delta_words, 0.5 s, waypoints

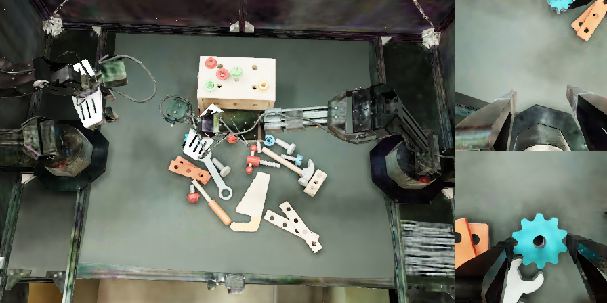R -88 1016 380, -37 91 18, 46 1 89, 51. L -262 834 389, 37 92 12, 30 0 -95, 49. Camera 1050, 1 95 32, 100 -1 0

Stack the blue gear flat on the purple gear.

R left 1 up 13 near 4 tipleft 1 close 40 L right 1 cw 1 open 1
